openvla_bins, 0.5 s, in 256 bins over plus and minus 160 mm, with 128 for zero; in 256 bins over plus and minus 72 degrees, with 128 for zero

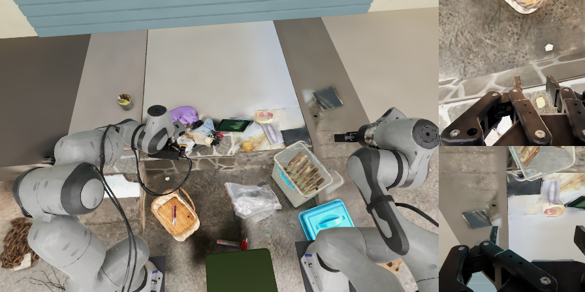R 463 -33 936, -3 -2 100, -100 8 -3, 88. L -216 54 1243, 3 54 84, -99 -11 11, 34. Camera 1378, -2 -50 -87

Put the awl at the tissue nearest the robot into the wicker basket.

128 128 128 128 128 128 255 133 100 144 128 95 76 109
